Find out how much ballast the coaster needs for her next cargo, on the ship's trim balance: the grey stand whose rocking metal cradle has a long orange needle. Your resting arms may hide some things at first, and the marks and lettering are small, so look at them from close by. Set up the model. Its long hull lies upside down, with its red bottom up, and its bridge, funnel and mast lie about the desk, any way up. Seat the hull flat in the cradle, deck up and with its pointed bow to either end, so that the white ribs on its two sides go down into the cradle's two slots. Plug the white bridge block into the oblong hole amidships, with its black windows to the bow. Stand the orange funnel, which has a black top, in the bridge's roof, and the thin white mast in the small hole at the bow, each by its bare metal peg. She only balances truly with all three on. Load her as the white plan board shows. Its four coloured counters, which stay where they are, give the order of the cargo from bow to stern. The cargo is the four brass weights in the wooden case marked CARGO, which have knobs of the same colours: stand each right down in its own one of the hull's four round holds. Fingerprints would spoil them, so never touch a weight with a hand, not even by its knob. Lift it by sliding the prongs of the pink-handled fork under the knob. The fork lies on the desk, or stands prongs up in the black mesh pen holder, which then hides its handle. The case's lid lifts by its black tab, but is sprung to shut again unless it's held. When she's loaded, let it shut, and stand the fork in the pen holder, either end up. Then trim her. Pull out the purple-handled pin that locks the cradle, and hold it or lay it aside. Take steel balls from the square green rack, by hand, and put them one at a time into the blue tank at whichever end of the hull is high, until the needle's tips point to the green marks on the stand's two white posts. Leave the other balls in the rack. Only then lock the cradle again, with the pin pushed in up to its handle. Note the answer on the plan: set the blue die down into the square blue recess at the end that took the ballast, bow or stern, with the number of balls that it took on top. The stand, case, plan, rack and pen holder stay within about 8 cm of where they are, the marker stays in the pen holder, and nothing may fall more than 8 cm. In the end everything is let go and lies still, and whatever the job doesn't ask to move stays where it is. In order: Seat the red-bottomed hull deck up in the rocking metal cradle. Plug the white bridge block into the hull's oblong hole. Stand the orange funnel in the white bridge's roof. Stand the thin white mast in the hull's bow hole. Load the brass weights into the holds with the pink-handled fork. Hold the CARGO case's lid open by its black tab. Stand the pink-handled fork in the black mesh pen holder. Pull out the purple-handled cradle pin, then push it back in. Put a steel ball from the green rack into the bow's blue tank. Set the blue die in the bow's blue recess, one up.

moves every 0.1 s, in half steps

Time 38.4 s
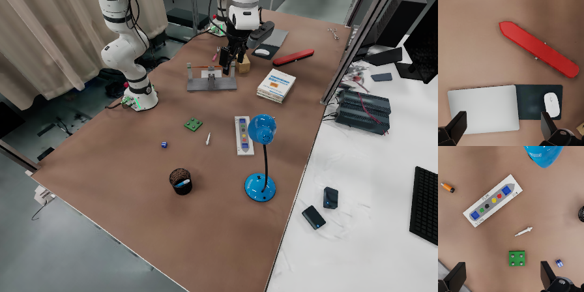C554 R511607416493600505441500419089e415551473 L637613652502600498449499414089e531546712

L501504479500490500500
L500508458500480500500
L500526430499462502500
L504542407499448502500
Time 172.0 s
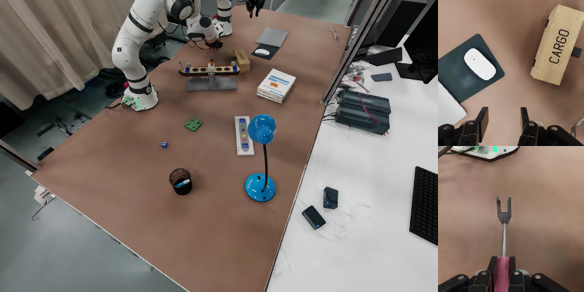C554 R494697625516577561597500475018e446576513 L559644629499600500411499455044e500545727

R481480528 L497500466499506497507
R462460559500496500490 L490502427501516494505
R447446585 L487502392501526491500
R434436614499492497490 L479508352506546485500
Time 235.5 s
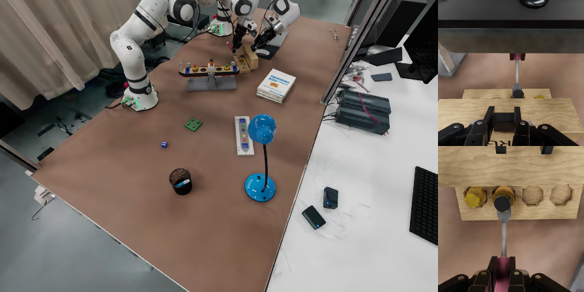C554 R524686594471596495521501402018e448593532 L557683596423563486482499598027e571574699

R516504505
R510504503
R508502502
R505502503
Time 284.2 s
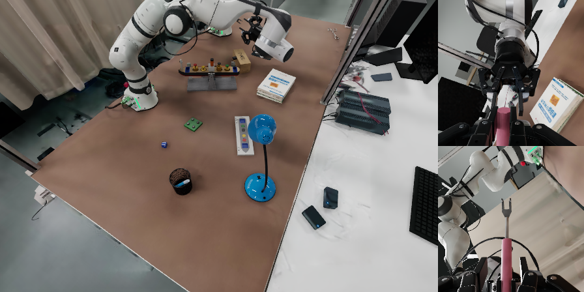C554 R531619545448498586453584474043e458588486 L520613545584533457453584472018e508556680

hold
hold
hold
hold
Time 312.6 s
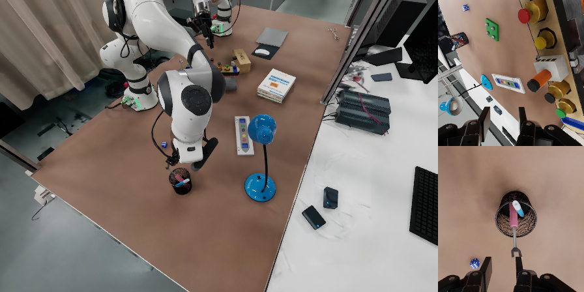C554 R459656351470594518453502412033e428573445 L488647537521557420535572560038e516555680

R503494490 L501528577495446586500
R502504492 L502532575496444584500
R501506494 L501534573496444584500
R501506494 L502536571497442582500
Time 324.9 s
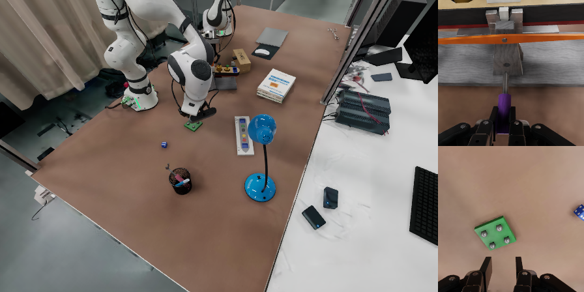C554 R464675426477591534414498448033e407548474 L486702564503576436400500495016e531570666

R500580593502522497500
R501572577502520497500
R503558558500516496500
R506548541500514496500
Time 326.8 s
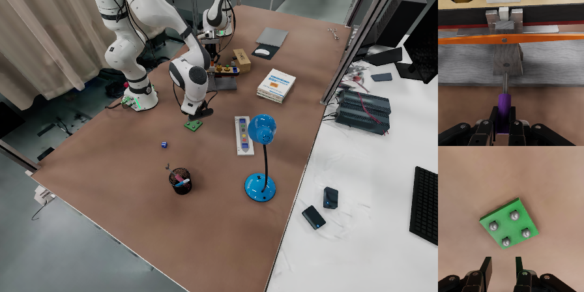C554 R463691445482591537410500457033e407548476 L486702564503576436400500495016e531570666

R504506493
R504506493
R505504491
R504504493
R503504495
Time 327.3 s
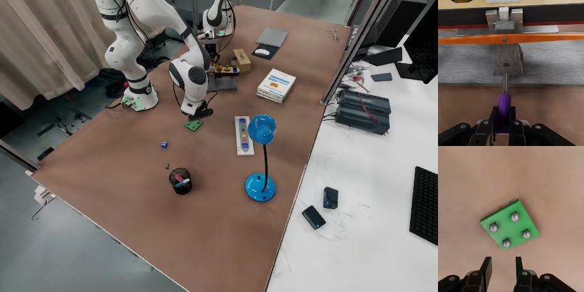C554 R463691444483591537409500458033e407548476 L486702564503576436400500495016e531570666

R502504497
R502504497
R502504497
R502504497
R502504497
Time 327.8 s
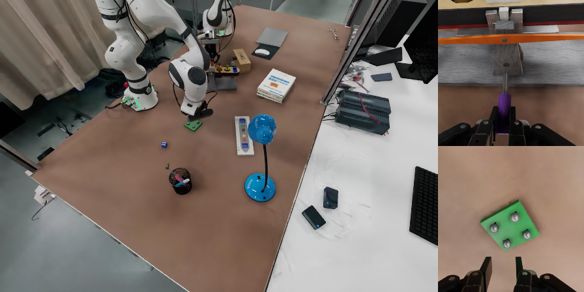C554 R463691444483591537409500459033e407548476 L486702564503576436400500495016e531570666

R502504497
hold
hold
hold
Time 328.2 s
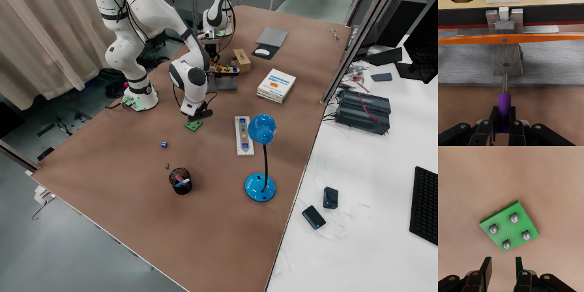C554 R463692444483591537409500459033e407548476 L486702564503576436400500495016e531570666

hold
hold
hold
hold
hold
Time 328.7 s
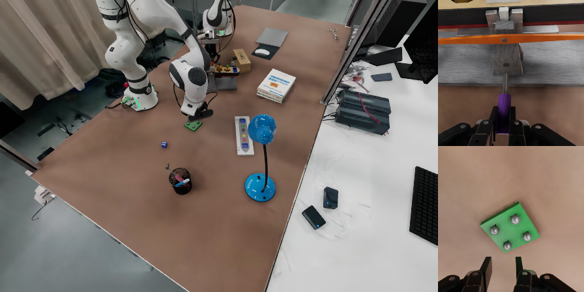C554 R464692444483591537409500459033e408548476 L486702564503576436400500495016e531570666

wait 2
R495514509
R491530515
R487550522
R483564529
R483564529
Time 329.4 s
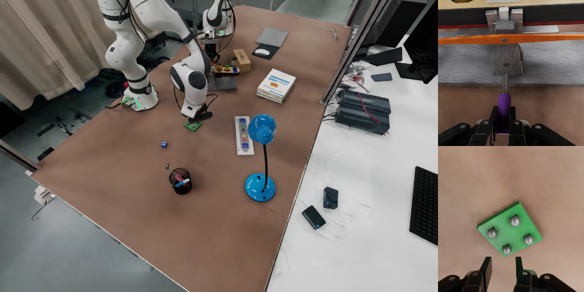C554 R463697446483591538408499460033e411549476 L486702564503576436400500495016e531570666

R485558526
R488548523
R490540520
R491534518
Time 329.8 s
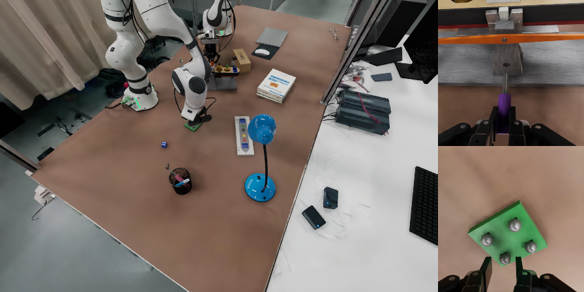C554 R461704449483591538408499460033e416551475 L486702564503576436400500495016e531570666

R491530515
R492520514
R494514510
R495506509
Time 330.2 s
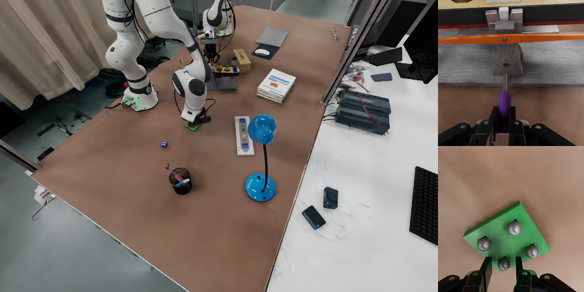C554 R461707450482591537408499460033e418552475 L486702564503577436400500495016e531570666

R498504508
R498502508
R498502508
R498502508
R498502508
R498502508
R496502507
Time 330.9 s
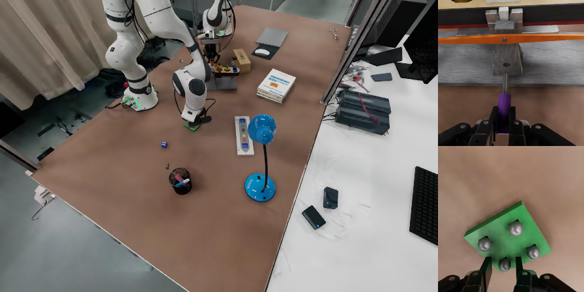C554 R461708450483591537409499459033e418552475 L486702564503577436400499495016e531570666

R494500506
R496498502
R496498502
R496498502
R496498502
R496498502
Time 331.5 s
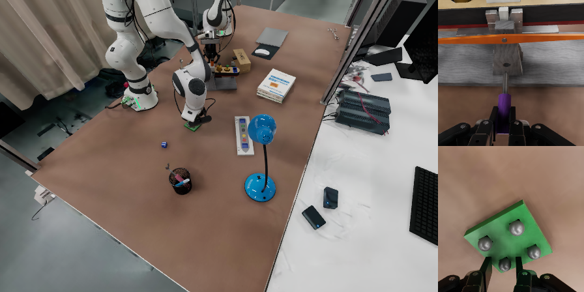C554 R461708450483591537409500459033e418552475 L486702564503577436400499495016e531570666

R496498502
R496498502
R496498502
hold
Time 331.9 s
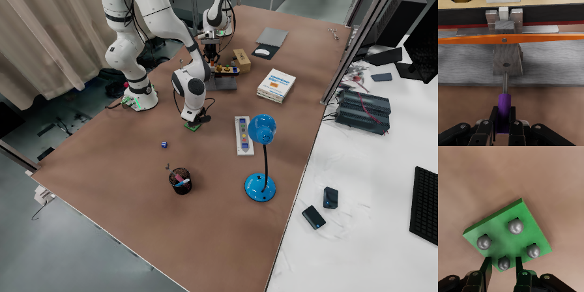C554 R460708451483591537409500459033e417552475 L486702564503577436400499495016e531570666

hold
hold
hold
R502498497500500500467
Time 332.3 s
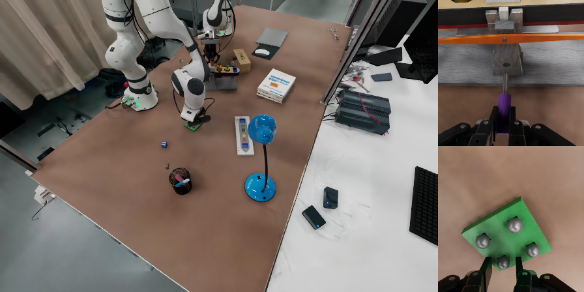C554 R460708451483591537409500459031e417552475 L486702564503577436400499495016e531570666

R502498497500500500467
R502498497500500500471
R501498498500500500480
R501498498500500500485
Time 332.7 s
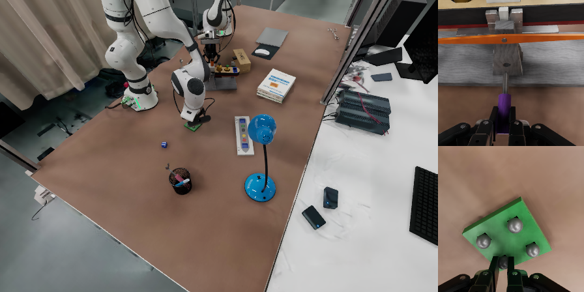C554 R460707451484591537409500459015e417552475 L486702564502577436400499495016e531570666

R501498498500500500485
R501498498500500500485
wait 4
R501484498
R500468500
R498452499
R495442501
R489444503
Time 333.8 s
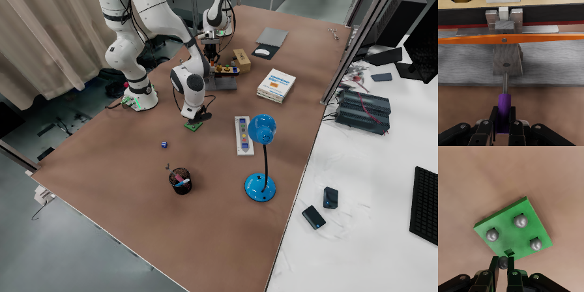C554 R462702450486592537409503458015e413550476 L486702564502577436400499495016e531570666

R486452503501502505490
R484470504500502507490
R481482505502502508490
R481492505501502510490
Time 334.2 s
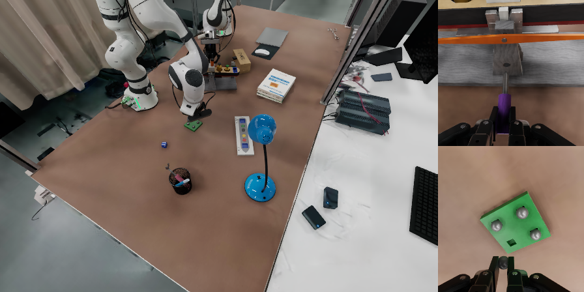C554 R462698451487592537409504458015e408548477 L486702564502577436400499495016e531570666

R482496503501502510490
R483498501499502509490
R483496501499502509490
R484496500499502509490
R484496500499502509490
R486496501499502509490
R486496501499502509490
R486496501499502509490
R486496501499502509490
R486496501499502509490
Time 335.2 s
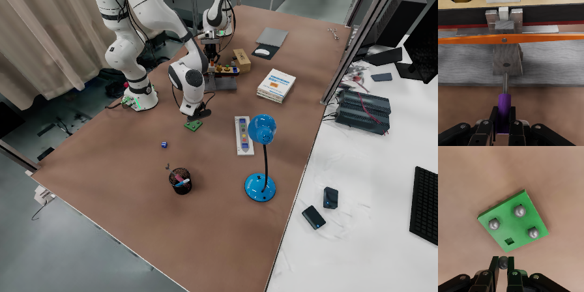C554 R461698451485592537409502458015e408548477 L486702564502577436400499495016e531570666

R488496500500500507490
R493496500
hold
hold
